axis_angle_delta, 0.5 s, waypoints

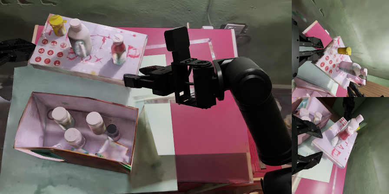R 498 43 146, 41 64 -65, 54 -74 -39, 52. L 574 344 140, 52 -66 -54, -79 -61 -2, 2. Camera 142 9 851, 38 -1 -93, 3 -100 2

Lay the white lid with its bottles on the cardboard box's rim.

right position: -7.6 1.1 4.1; rotation: 0.66 -0.36 0.66 2.5; gripper: 4.9
left position: -8.1 -0.7 3.3; rotation: -0.63 0.00 -0.78 1.9; gripper: 0.5
